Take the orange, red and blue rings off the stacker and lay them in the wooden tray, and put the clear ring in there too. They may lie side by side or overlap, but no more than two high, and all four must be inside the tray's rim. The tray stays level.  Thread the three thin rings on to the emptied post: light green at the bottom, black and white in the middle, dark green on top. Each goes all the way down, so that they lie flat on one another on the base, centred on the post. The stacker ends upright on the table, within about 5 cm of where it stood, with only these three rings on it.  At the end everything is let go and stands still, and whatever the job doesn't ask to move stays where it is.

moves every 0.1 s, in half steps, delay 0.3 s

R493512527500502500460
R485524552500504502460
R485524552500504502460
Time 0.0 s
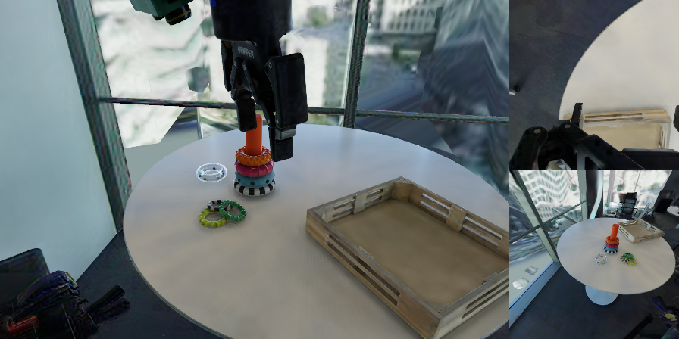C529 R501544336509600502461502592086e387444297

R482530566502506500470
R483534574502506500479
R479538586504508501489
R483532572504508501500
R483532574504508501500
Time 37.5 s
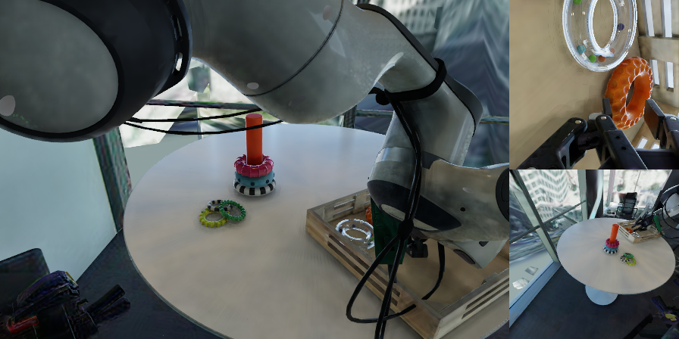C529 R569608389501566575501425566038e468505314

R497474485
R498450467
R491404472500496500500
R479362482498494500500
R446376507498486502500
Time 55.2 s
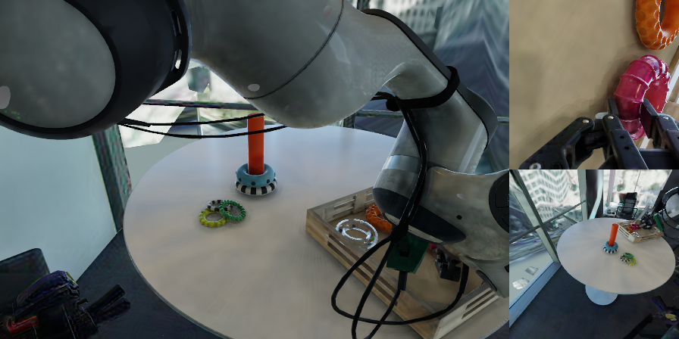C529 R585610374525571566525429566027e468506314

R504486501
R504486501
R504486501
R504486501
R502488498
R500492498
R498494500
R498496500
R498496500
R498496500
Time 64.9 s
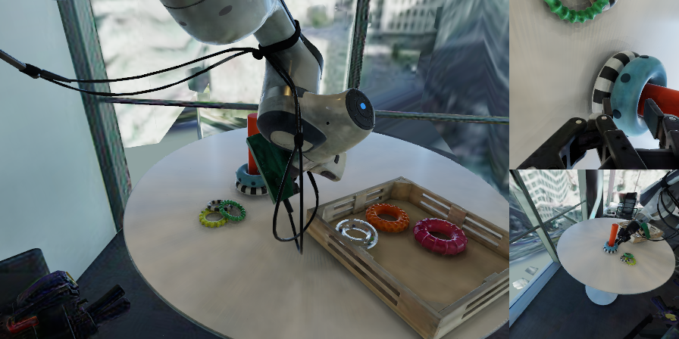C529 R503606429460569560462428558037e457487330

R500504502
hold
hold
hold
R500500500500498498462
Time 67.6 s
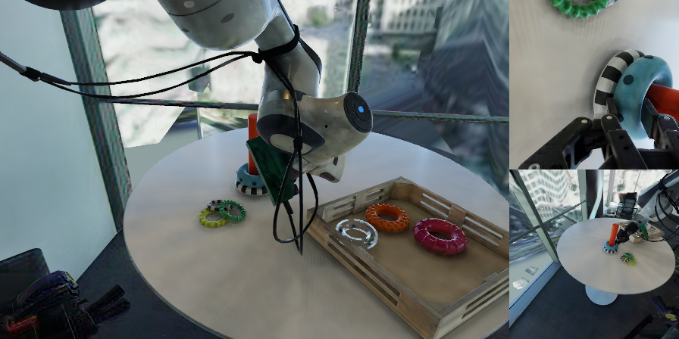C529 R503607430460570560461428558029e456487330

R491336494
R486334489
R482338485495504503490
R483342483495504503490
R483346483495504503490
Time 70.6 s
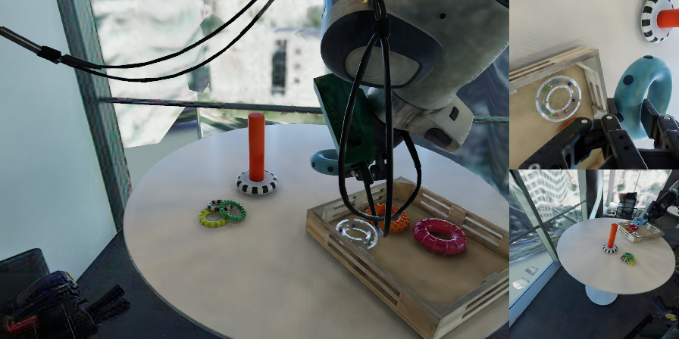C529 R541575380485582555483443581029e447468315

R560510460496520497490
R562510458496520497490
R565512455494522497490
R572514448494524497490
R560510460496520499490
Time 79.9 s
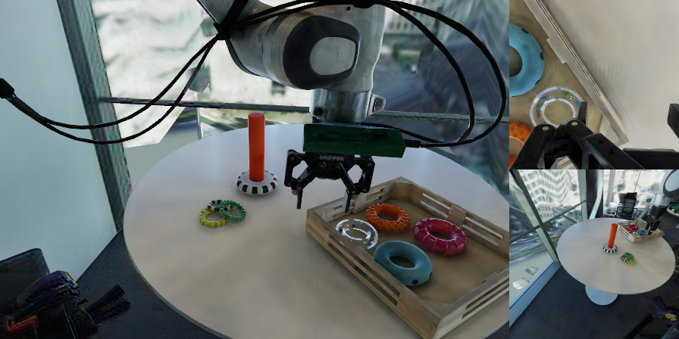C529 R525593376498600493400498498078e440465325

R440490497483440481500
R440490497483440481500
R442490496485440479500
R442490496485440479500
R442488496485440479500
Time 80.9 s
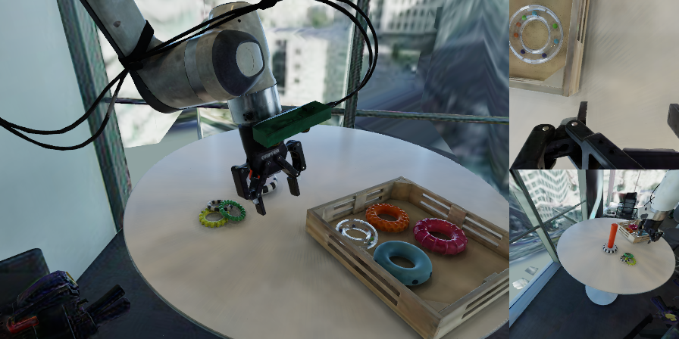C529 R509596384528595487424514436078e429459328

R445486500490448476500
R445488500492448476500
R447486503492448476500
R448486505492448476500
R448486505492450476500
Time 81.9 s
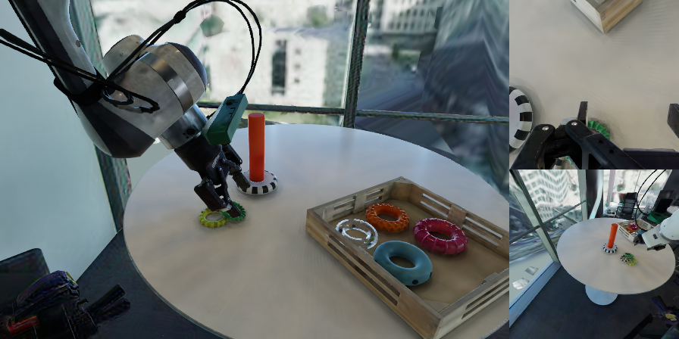C529 R491599392556583507486517402078e421456331

R455482512495450473500
R459480513495454473500
R463478512497458473500
R468478510498464477500
R479476502499476482500
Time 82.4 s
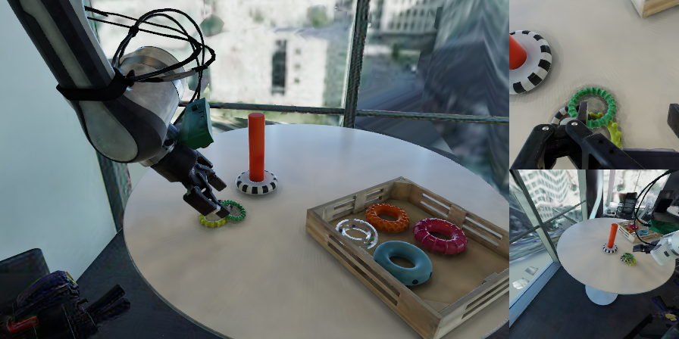C529 R482601396560576523521513403078e419455332

R486476501501480484500
R487476502501480484500
R485478503501478484500
R483480505501478484500
R481482505501478484500
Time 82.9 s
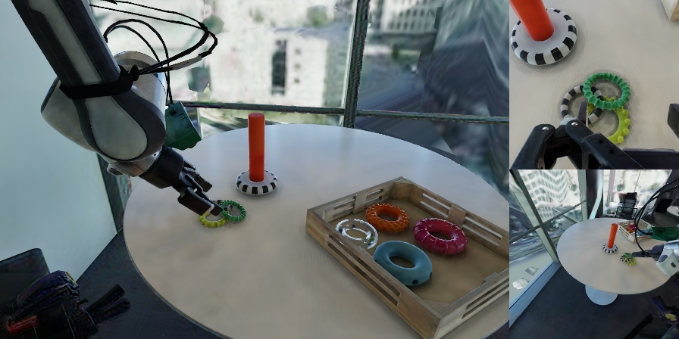C529 R478601398561572532539508408078e417455333

R485482503502482486500
R490480500502488488500
R494480499504492491500
R498478498503494492500
R498478498503496492500
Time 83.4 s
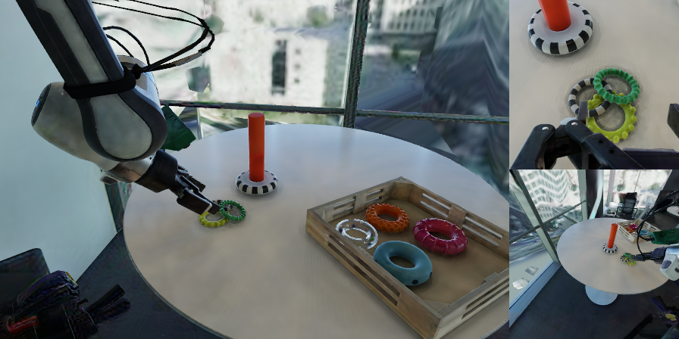C529 R475602400561570537547506412078e417455333

R499478496503496492500
R499478496503496492500
R499478496503496492500
R499478496503496492500
R499478496503496492500
R497480495503498494500
R498484498
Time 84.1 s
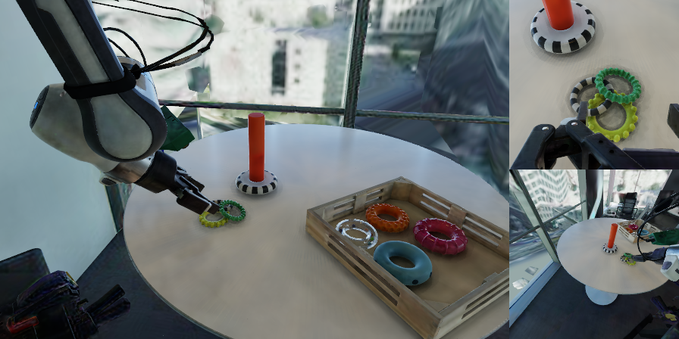C529 R475601400561569538549505413078e416455333

R498488498
R502494498
R503498496
R503498496
R503500496
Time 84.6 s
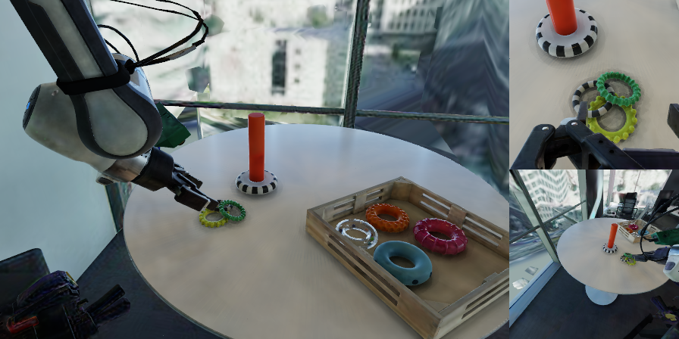C529 R475599400562567540550505413078e415454332

R502498498
R504498499
R504498499
R504498499
R502500498
R502500498
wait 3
R497514508499488494500
R493526515497478491500
R488536520496474489500
R491538517497482493500
R495542515496490497500
R500542514498494500500
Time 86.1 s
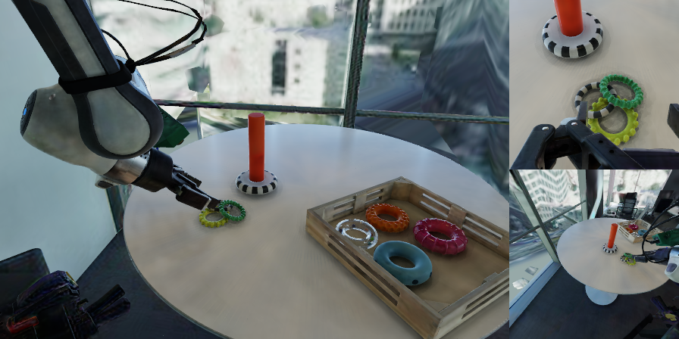C529 R474600401562565545557503418078e415454333

R503540515
R507540518
R509538518
R509540520
R509540520
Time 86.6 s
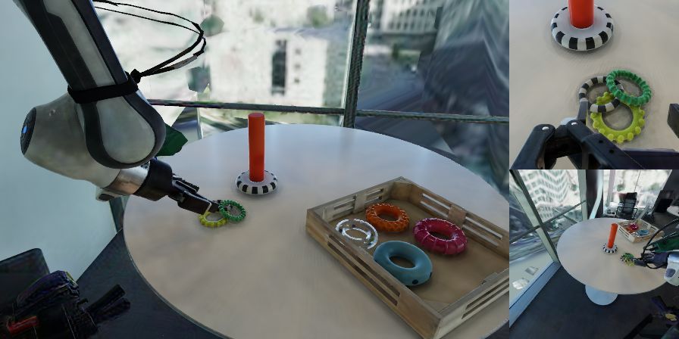C529 R474603402562563547560500420078e417456335

R507536518
R505530515e532522514
R503526515e529518509
R504522513
R506520509
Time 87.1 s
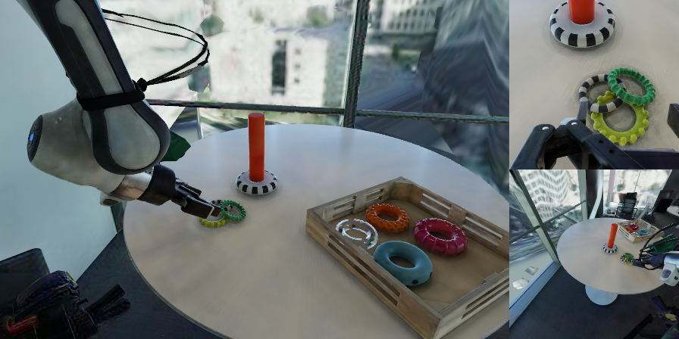C529 R475606403562563547561500420078e419458337

R509520508
R509520506
R509520506
R507518505
R505516505
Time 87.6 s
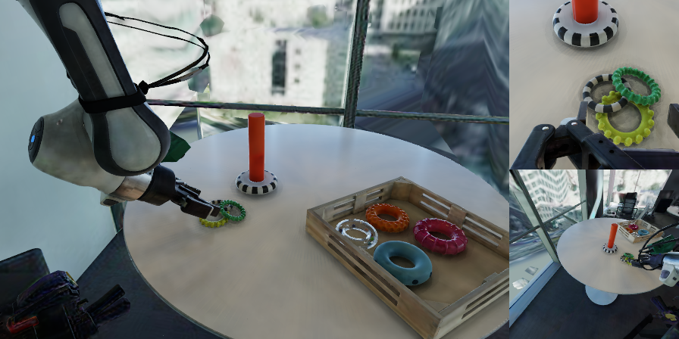C529 R474607404561563548560501420078e420458338

R503514505
R503514505
R504512503
R506512503
R506512503
R506512503
R504512503
R504512503
R504512503
R504512503
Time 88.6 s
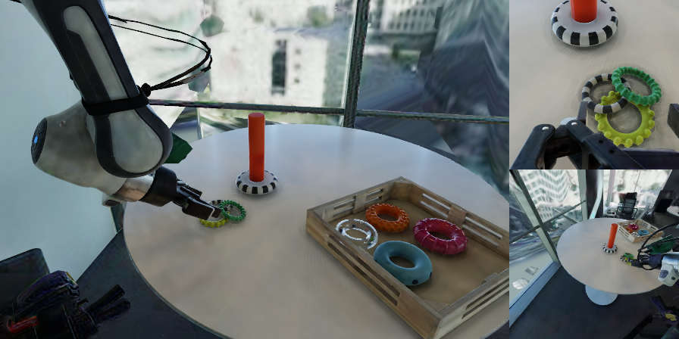C529 R475607404561563547560502420078e421459338

R504510503
R504510503
R502508502
R502506502
R500506500
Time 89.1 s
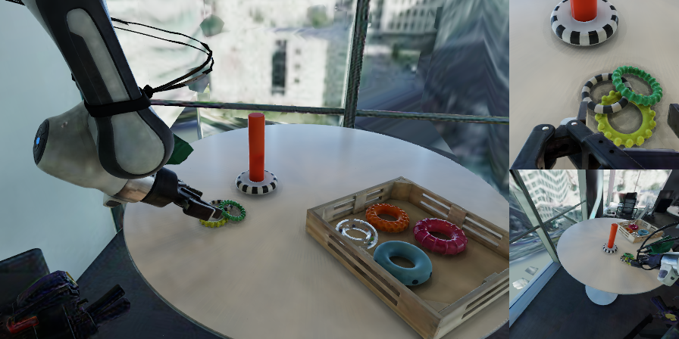C529 R475608404561564547560502420078e422459338

R502504500
R502504500
R504514501496494499500
R508522501496492499500
R510528502496492499500
R510530502
R509528504
R509526506
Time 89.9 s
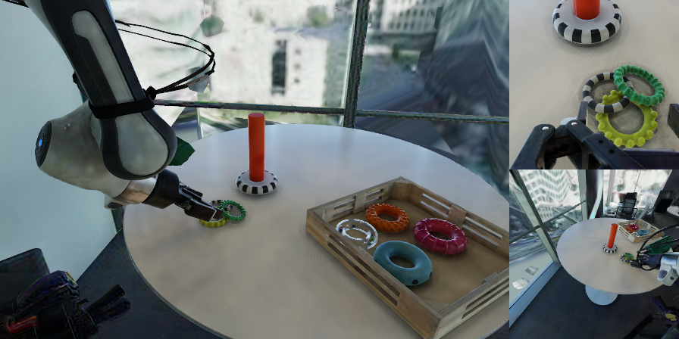C529 R476610404560564549563501422078e423461339

R509526508
R509524508
R508518503e524516502
R506514503e521512498
R506508501
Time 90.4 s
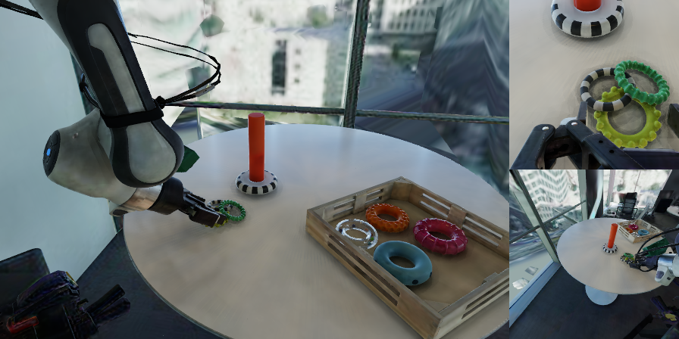C529 R477614405559564549563500423078e426463340

R506506499
R504504501
R502504500
R500506500
R500506500
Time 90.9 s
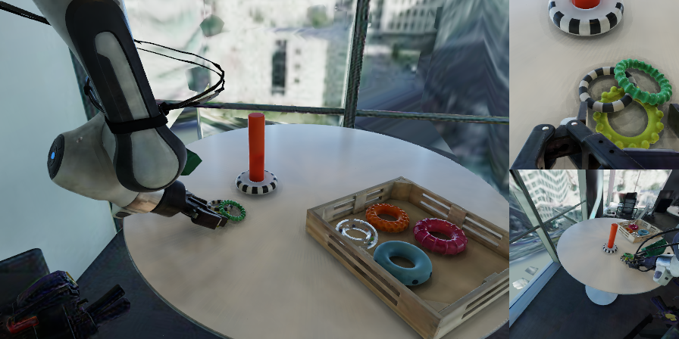C529 R477614405559564549563501422078e428464340

R500506500
R502506500
R502504500
R502504500
R502504500
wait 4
R500500500500500500460
R500500500500500500460
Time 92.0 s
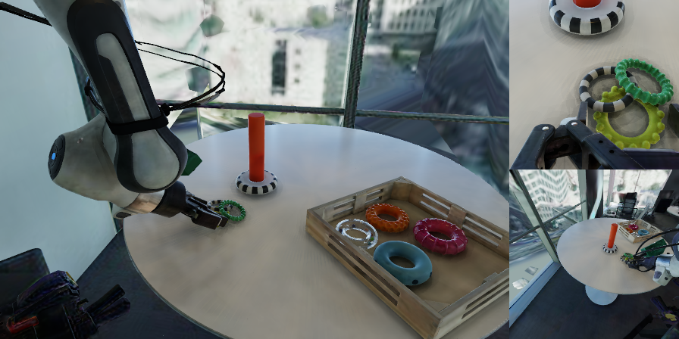C529 R477615405559564549564500423078e428464340

R500500500500500500460
R500500500500500500460
R500500500500500500460
R500500500500500500460
hold
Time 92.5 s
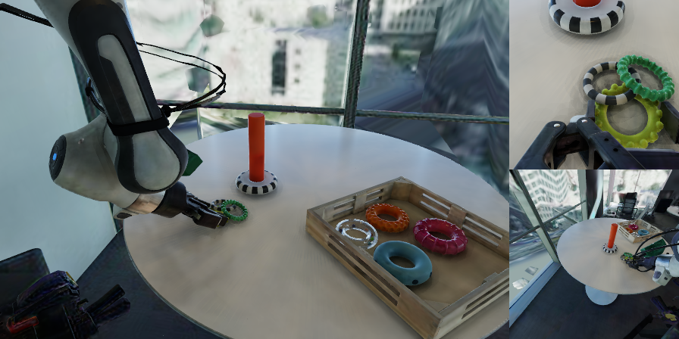C529 R477615405559564549564500423065e429464340

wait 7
R486498487
R474496475
R460494460
R448492448
R445460445
R449428446
R469386468502506502490
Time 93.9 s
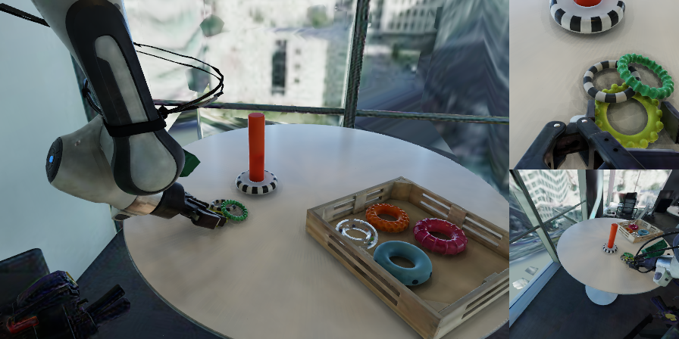C529 R476615404560563549564499423065e427463339

R490348488504512503490
R513332517504520503490
R526330535502524500490
R532338548502526500490
R532350559502526502490
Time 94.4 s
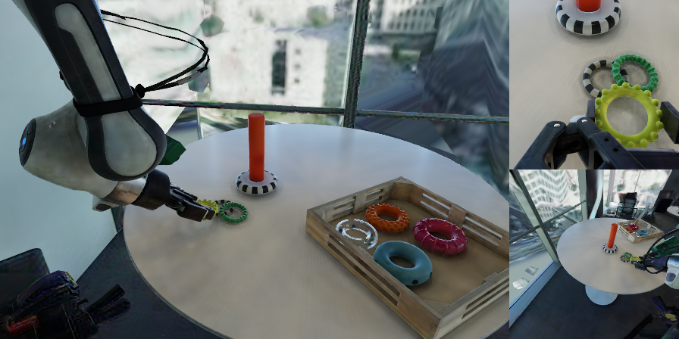C529 R473602401560565547562500421065e419456333

R533362567501524504490
R536368571501524504490
R544382583503528505490
R551392590503530505490
R551418590503530505490
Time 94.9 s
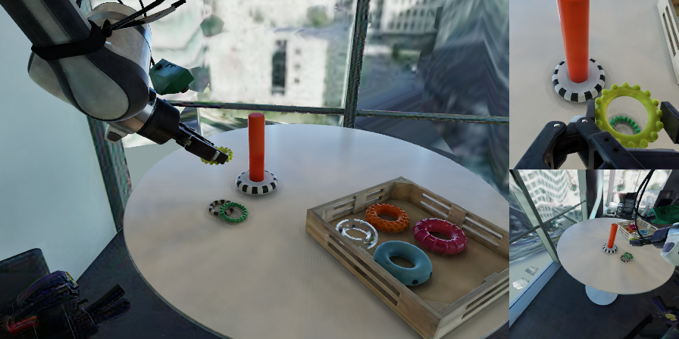C529 R482575412569563535547498412065e408449324

R549442588502528502490
R546468585501528504490
R531490566501520504490
R527504564501518504490
R526512560501518504490
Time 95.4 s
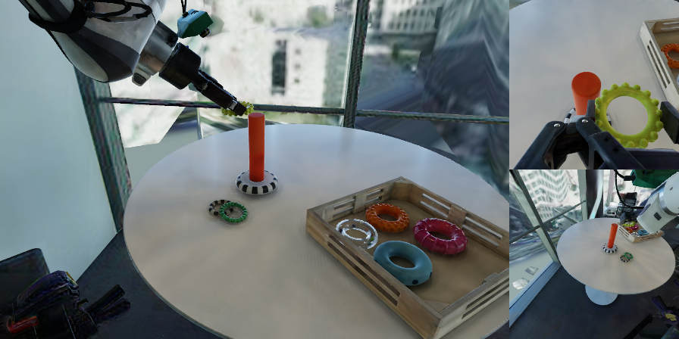C529 R493558427575563521528500404065e409450327

R524512557501518504490
R520510556501516504490
R512508547502512502490
R504512535502508502490
R498514524
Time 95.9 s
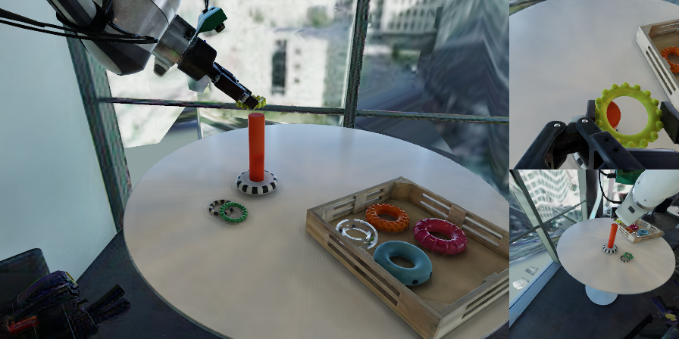C529 R499559434576564515519500402065e414454333

R493516517
R491516515
R492514513
R492512513
R492508513
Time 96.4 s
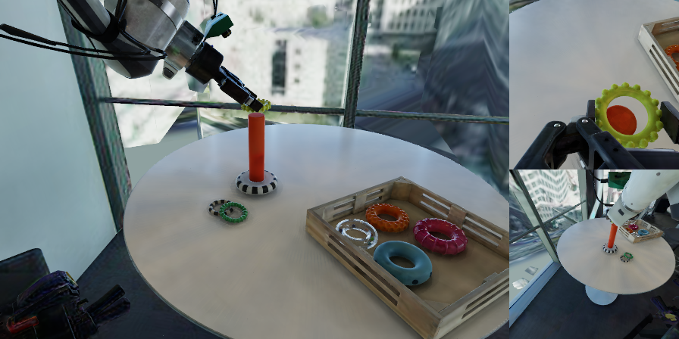C529 R501563437575564513517499402065e417457338

R493502515
R493496515504504499490
R493492515504504499490
R493492515504504499490
R492492513504504499490
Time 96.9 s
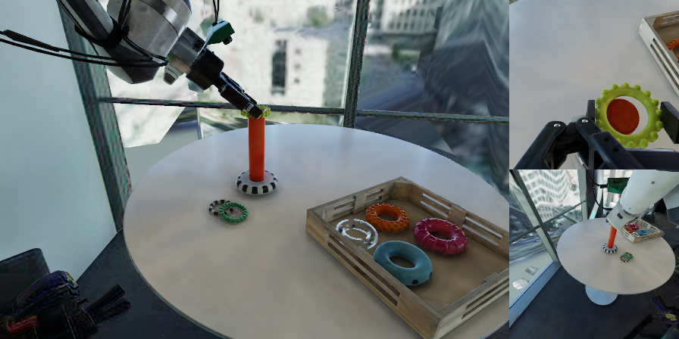C529 R501566437575565512517498402065e418458339

R492494513504504499490
R492494513504504499490
R492494513504504499490
R492492513504504499490
R492492513504504499490
R492494511
R493496507
R495498505
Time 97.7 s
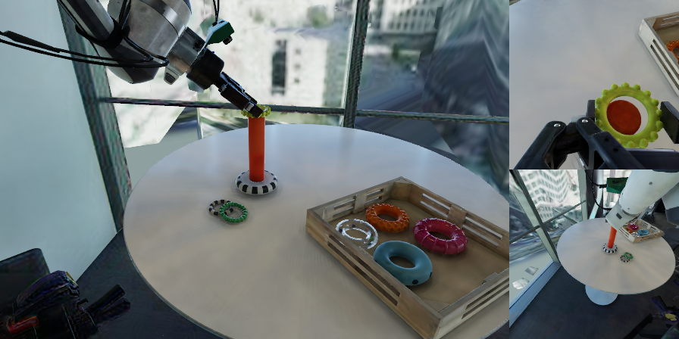C529 R500565438576565512517498401065e418458339

R495498505
R495496505
R495496505
R495496505
R495496505
R495496505
R495496505
R498498502
hold
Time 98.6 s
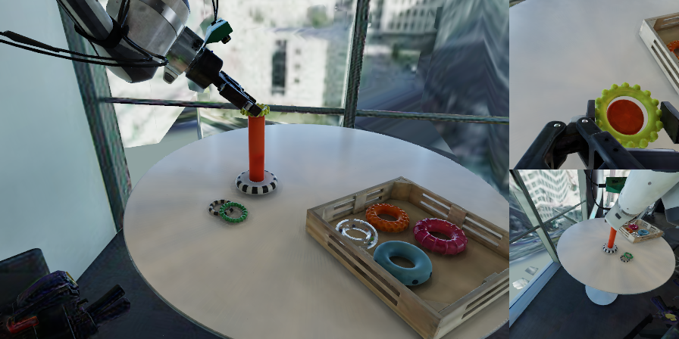C529 R500565439576564512516499401065e418458339

hold
hold
hold
hold
hold
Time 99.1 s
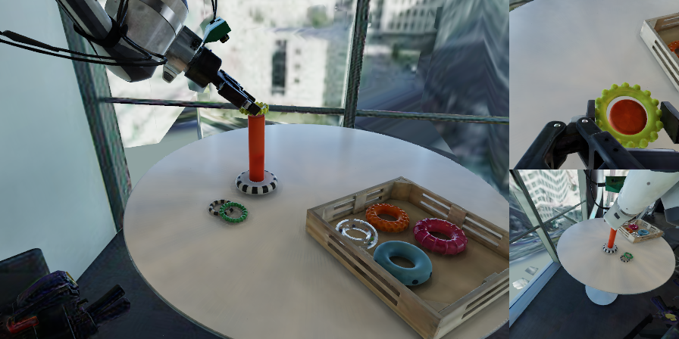C529 R500565439576564512516500401065e418458340

hold
hold
R502502498
R507502495
R507508495
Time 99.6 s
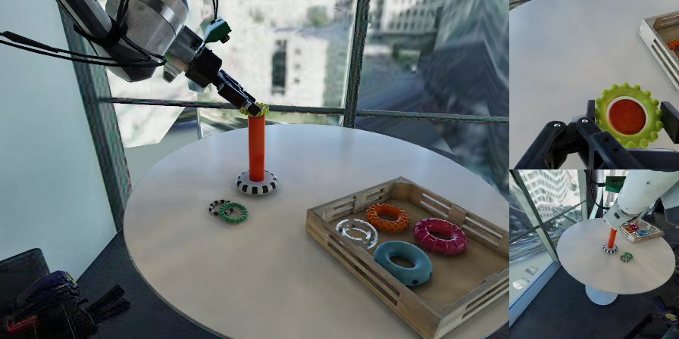C529 R500565439576564511515500401065e418458340

R505514495
R502520498
R500526500
R500526502
R501524504
R501518504
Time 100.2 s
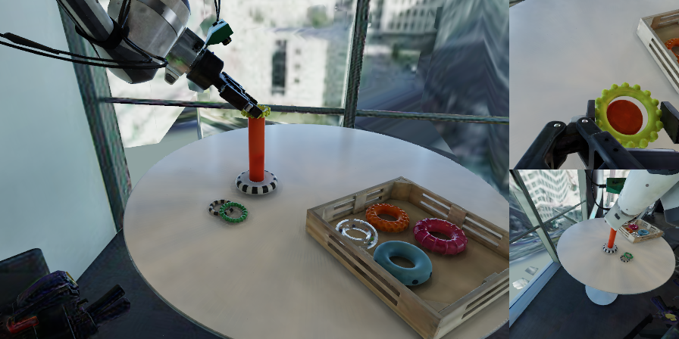C529 R500567437576565510514499401065e418459340

R503520505
R503518507503496496490
R505514507503496496490
R505510507503496496490
R505504507502496498490
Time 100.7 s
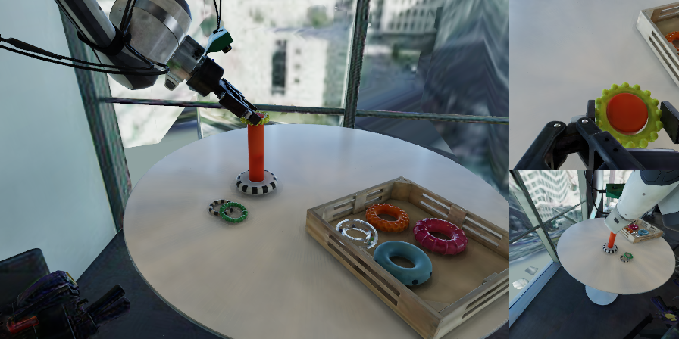C529 R500571437575565510514499401065e419460341

R504500509503494496490
R504500509503494496490
R504500509502494498490
R503500507
R503502507
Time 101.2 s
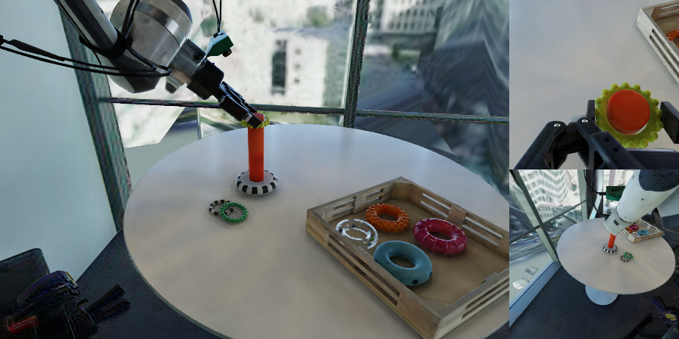C529 R500571437575565510514499401065e419460342

R503502507
R503502507
R503502509
R503502509
R503502507
R503502507
R503502507
R503502507
R501502506
R501502504
R502502502
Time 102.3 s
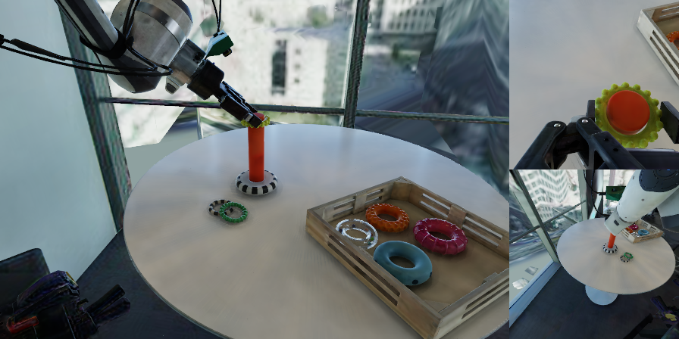C529 R500571437575565510515499401065e419460342

hold
hold
R502530502
R502558500
R500584500
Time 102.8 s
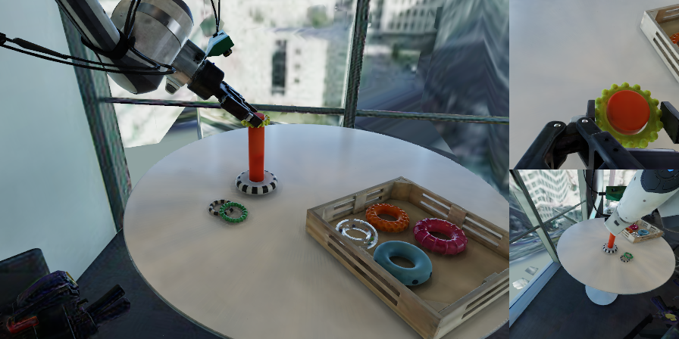C529 R501571438576564512516500401065e420461343

R502600502
R501578504
R503576507
R503574509
R502556511
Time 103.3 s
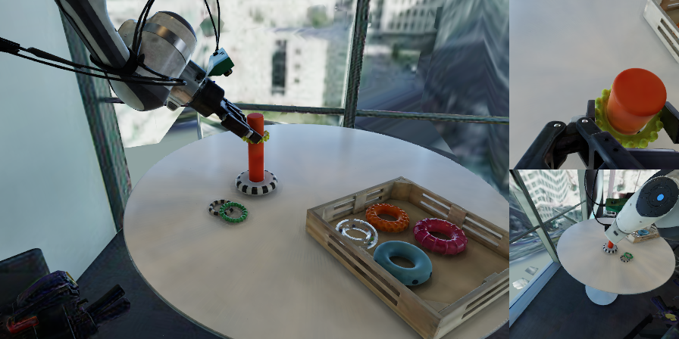C529 R500586437575565512516499401065e424466346

R501558508
R500554510
R501550508
R501544508
R503536509
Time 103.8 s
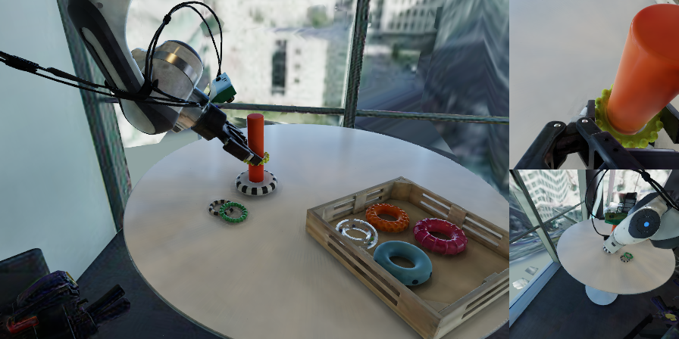C529 R500598437574566512516500401065e428472351

R503526509
R503518507
R503514507
R503514507
R503514507
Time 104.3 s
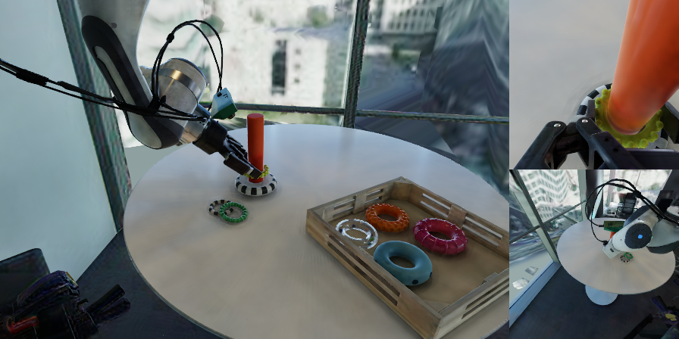C529 R500605437574566512516500401065e430476354

R501514504
R501508504
R501502504
R501496504
R503492505501502494490
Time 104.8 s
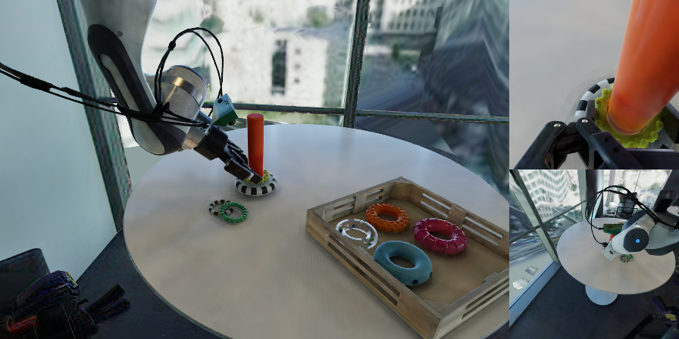C529 R500608437574566513516500401065e431478355

R501492504
R502494500
R502494500
R502494500
R502494500
